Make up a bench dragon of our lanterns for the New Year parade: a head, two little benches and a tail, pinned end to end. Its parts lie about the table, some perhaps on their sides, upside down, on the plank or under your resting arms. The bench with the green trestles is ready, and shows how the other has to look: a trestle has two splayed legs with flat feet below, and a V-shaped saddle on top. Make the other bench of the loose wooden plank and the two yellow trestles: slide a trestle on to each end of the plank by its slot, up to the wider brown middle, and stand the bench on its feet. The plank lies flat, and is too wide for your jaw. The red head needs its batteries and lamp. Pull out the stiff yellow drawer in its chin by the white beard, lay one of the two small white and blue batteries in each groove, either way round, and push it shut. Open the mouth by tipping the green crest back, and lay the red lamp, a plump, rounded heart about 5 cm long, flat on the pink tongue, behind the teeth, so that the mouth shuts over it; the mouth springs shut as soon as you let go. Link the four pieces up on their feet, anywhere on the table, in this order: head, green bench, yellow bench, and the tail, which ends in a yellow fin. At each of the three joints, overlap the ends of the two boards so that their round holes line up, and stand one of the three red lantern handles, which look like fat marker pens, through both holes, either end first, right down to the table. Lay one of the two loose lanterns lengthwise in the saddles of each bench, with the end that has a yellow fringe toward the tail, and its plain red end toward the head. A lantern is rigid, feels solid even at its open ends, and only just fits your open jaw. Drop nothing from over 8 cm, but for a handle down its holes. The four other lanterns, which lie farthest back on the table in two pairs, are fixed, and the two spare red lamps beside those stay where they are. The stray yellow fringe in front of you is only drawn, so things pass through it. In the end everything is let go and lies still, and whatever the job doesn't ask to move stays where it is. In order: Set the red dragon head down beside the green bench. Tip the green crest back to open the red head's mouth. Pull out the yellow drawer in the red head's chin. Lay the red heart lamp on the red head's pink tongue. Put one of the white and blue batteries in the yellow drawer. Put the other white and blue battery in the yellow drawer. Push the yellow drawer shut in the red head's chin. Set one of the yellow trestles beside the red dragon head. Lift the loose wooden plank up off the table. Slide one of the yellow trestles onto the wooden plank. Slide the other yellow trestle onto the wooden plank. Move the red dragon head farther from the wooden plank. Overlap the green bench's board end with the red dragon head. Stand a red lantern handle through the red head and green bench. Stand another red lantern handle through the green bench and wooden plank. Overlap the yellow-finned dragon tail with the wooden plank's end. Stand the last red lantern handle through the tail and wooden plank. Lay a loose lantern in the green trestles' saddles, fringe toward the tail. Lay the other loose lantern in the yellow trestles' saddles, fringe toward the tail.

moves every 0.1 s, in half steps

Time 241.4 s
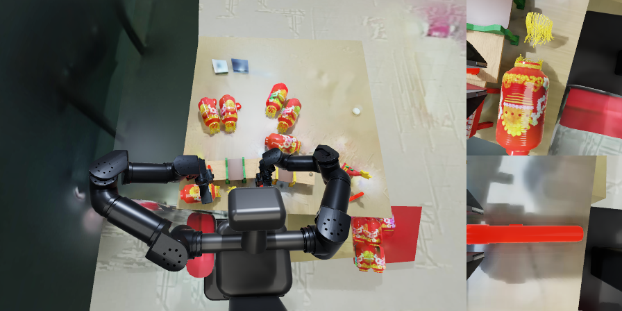C571 R543827312502597475400500491040e599717306 L467774309500600500402500478024e398673285

R499516494
R499512494
R499506494
R499502496498500500460
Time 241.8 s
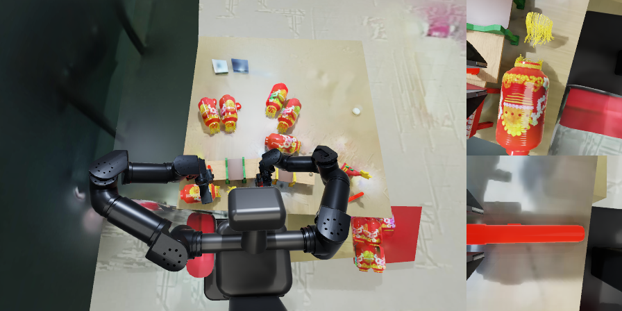C571 R543829312502597474400500492034e599718306 L467774309500600500402500478024e398673285

R499502496498500502460
R500500498500500502472
R500500498500500500481
R500500500500500500481
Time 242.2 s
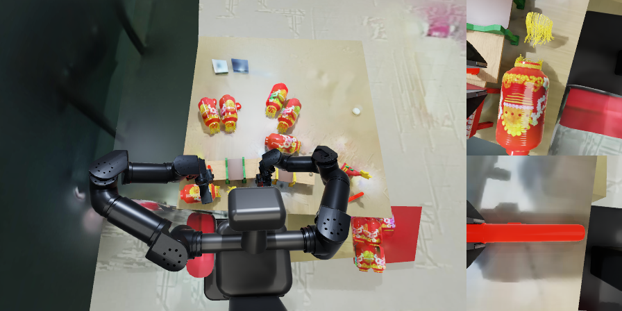C571 R543829311502597474400500491019e600718306 L467774309500600500402500478024e398673285

R500500500500500500481
R501466496506500501490
R500432490511498502490
R497408482524496508490
R499402478534496513490
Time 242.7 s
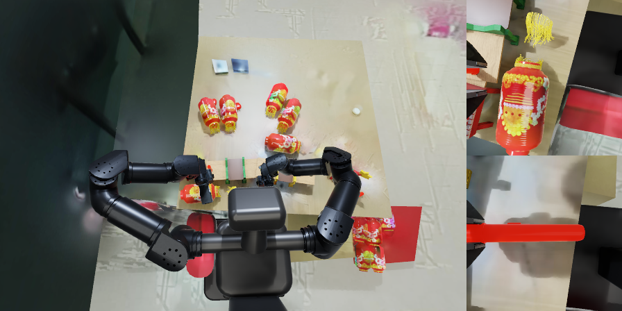C571 R543816308500599487401498489019e610712303 L467774309500600500402500478024e398673285

R498400464535496515490
R498400464534496513490
R500400462534494511490
R500402462534494511490
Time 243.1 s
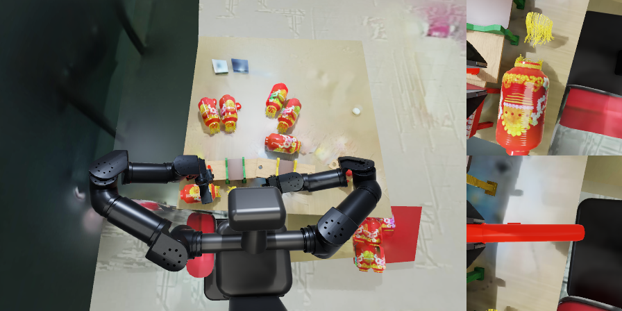C571 R543799303493599511401495485019e624707294 L467774309500600500402500478024e398673285

R498402472534496511490
R497404480534496509490
R494420513534496509490
R491434542534496509490
